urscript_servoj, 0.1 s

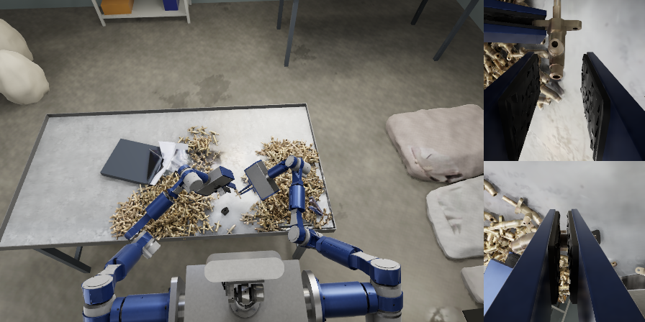R joints -53 115 115 -64 4 98 49, 508 -23 84, 0 62 -78, -81 -46 -36, 4. L joints -129 -93 138 -83 -40 78 112, 518 29 107, 17 -54 -82, -20 80 -57, 24. Camera -92 12 1286, 54 -3 -84, -6 -100 0
servoj([-0.9296, 2.0082, 2.0014, -1.1226, 0.0753, 1.7081, 0.8478]) # right
rq_move(244) # right
servoj([-2.2485, -1.6197, 2.4103, -1.4434, -0.6915, 1.3538, 1.9562]) # left
rq_move(183) # left

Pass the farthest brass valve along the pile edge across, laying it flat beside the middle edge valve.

rq_move(255) # right
servoj([-2.2435, -1.6282, 2.4172, -1.4263, -0.6785, 1.3343, 1.9652]) # left
rq_move(188) # left
